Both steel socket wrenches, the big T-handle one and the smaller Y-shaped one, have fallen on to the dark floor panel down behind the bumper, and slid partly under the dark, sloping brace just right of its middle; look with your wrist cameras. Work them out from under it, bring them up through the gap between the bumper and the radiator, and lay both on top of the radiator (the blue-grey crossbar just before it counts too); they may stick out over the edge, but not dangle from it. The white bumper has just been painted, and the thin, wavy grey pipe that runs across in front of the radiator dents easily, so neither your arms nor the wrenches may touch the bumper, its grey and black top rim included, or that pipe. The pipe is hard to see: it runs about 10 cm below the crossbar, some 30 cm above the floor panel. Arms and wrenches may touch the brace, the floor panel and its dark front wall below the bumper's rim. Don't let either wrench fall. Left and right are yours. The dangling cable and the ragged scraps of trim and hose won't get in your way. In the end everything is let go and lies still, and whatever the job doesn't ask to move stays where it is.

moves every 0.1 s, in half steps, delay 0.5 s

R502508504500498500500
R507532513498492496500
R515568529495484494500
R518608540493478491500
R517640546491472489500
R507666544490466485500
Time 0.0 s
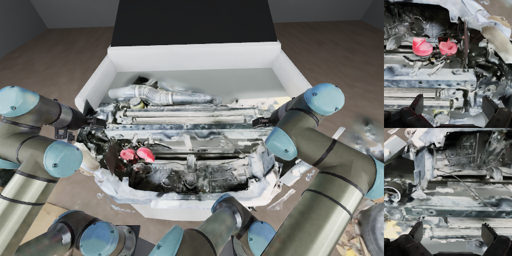C549 R573634363499587549400499499088 L392631366502587550400501501087

R492686535488460483500
R476698521488456483500
R460700504488456483500
R450694485490456483500
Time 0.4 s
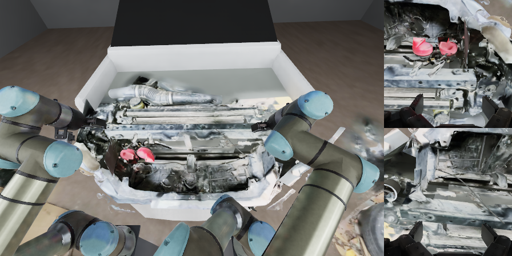C549 R575648369498589546401503489088 L392631366502587550400501501087

R440680468490458483500
R437660454490460485500
R440634446491464487500
R448606445493470489500
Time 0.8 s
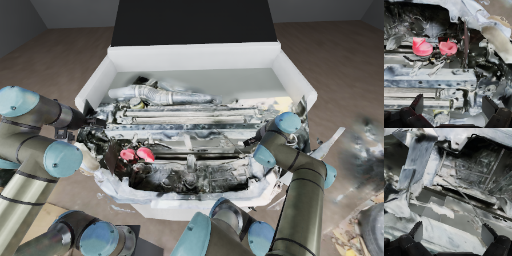C549 R574682374497592539408512464088 L392631366502587550400501501087

R459576454493476493500
R475544470495486494500
R489518487498494498500
R498504496
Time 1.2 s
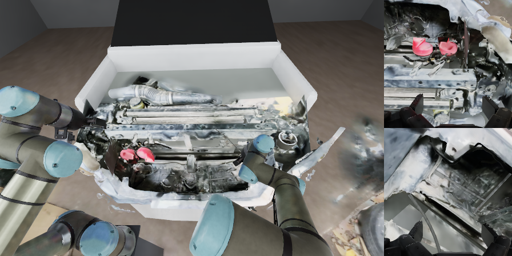C549 R562718367497595531424518438088 L392631366502587550400501501087

hold
hold
hold
hold
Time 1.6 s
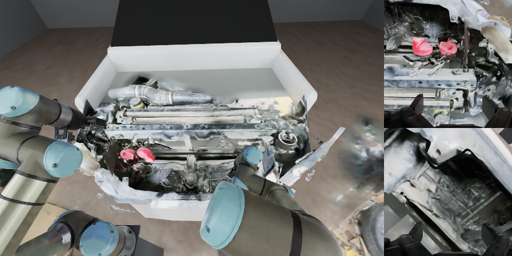C549 R556728361497596528432519429088 L392631366502587550400501501087

R500504504500498500500
R499512512498492496500
R499526524495482494500
R498540536491474491500
R495560545489466487500
R487578552486460485500
R479600552486456483500
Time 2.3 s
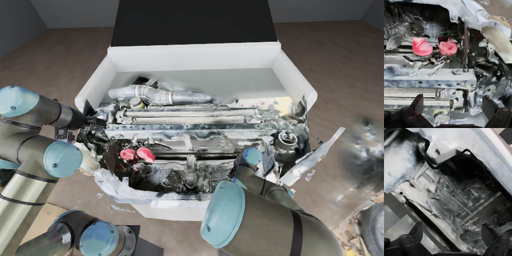C549 R556728361497596528432519429088 L392631366502587550400501501087

R473616551484452484500
R466632542484450484500
R461642532484450484500
R456648519486454483500
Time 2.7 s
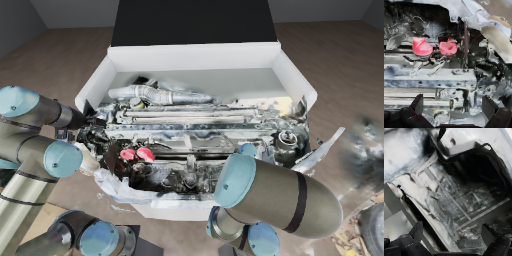C549 R555739369499598521450518415088 L392631366502587550400501501087

R457646509486456483500
R459634496489460487500
R465616490489466489500
R472588487493474491500
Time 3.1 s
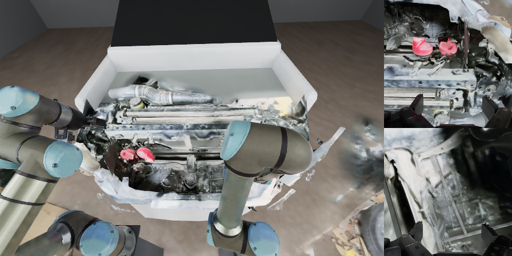C549 R550758376504599513476513404088 L392631366502587550400501501087

R483556490495484494500
R493524495498492498500
R498506500
hold
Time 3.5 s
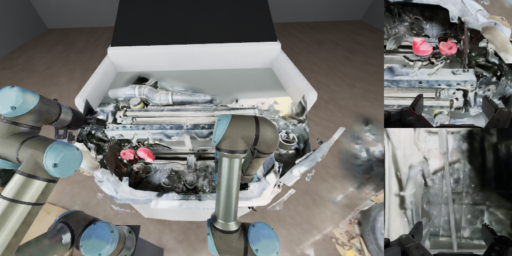C549 R542784377511599506504506400088 L392631366502587550400501501087

hold
hold
R499510506500502498460
R499518508499502494460
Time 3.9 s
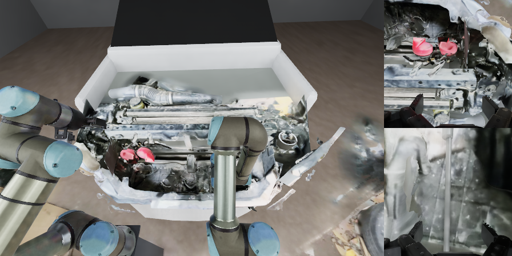C549 R540794376513599504514502401088 L392631366502587550400501501087

R501526508497502492460
R501528506497502492474
R503528506495502494489
R502528504497502492500
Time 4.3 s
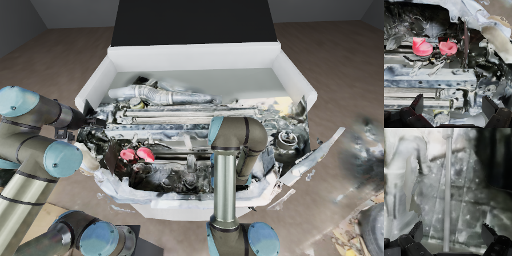C549 R540794376513599504514503401087 L392631366502587550400501501087

R504528504497502494500
R504530502
R506524501
R506520499
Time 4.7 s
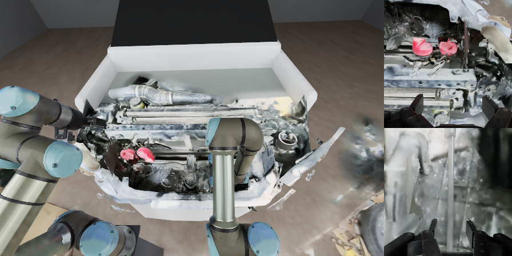C549 R540798378517598503513501401046 L392631366502587550400501501087

R504514500
R502514498
R502510500
R502508500
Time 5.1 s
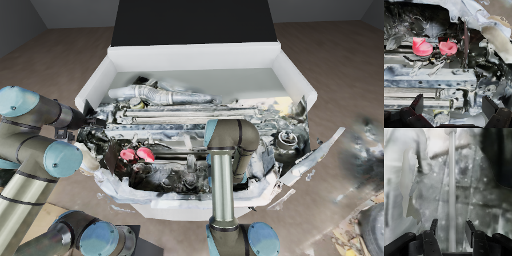C549 R540803378520598502512499401044 L392631366502587550400501501087

R502504500500500498460
R502502498500500498460
R502502498500500500460
R500502498498500500473
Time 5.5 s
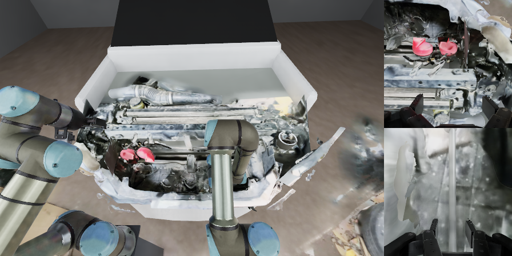C549 R541805378520598502512499401044 L392631366502587550400501501087

R500502498498500500488
R500502498498500500489
R500502500500500500489
hold
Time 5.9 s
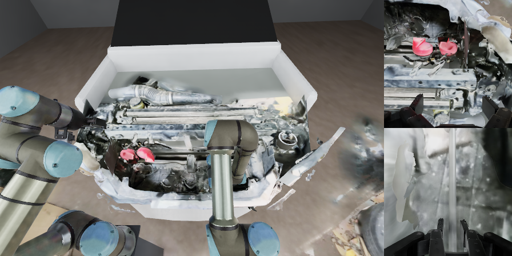C549 R541806378521598502512499401020 L392631366502587550400501501087

hold
hold
hold
R500492498
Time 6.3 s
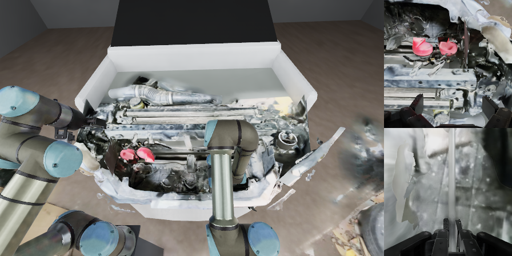C549 R541806378521598501512499401012 L392631366502587550400501501087

R500482498
R500474498
R498474500500498500490
R498474500502496498490
R498474500
R500472500
R500472500500498498490
R500482500
R500492500
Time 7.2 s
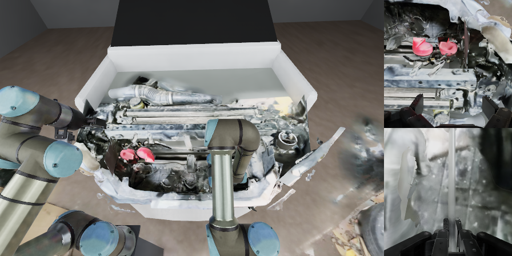C549 R541801378521598501513498401012 L392631366502587550400501501087

hold
hold
R500488502502496496490
R500476502501494494490
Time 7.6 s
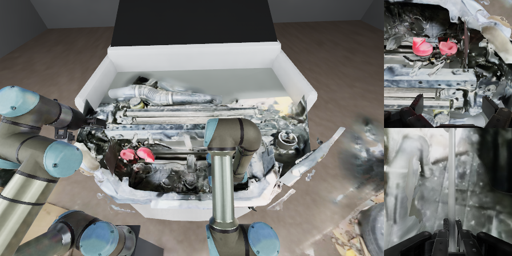C549 R541797378522598502515499401012 L392631366502587550400501501087

R502468502503492492490
R502468502503494494490
R502468502503492492490
R502466504503492492490
R505468506503490490490
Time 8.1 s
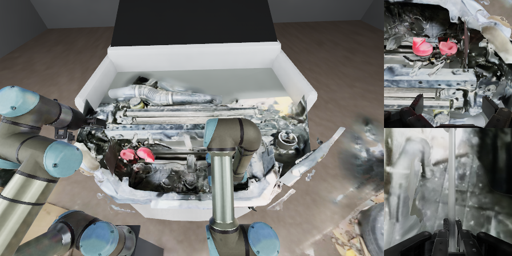C549 R541795378523597503516499401012 L392631366502587550400501501087

R505468508503490490490
R505470512505486487490
R505470512504482485490
R509476513506478483490
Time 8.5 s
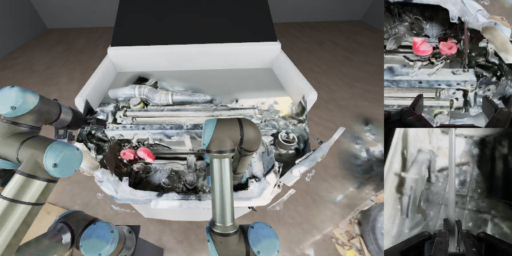C549 R541790378528596506520500402012 L392631366502587550400501501087

R513480513506478483490
R521488508506478483490
R525492505506480483490
R528492501508482483490
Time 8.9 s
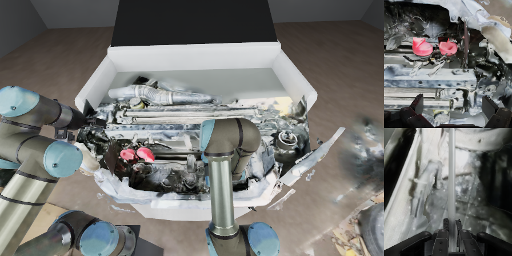C549 R542784380534593510528500404012 L392631366502587550400501501087

R528490501510486485490
R530486497511490489490
R528484497511492491490
R526480495511494493490
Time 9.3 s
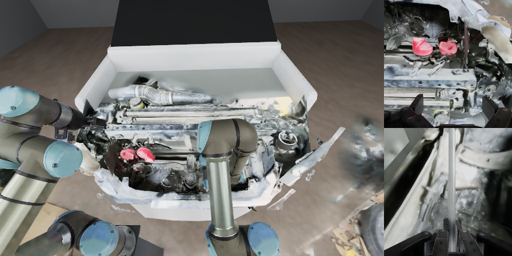C549 R545780382542589519541500409012 L392631366502587550400501501087

R522478496513496493490
R517474494514498495490
R513474493516500496490
R507472491516500498490
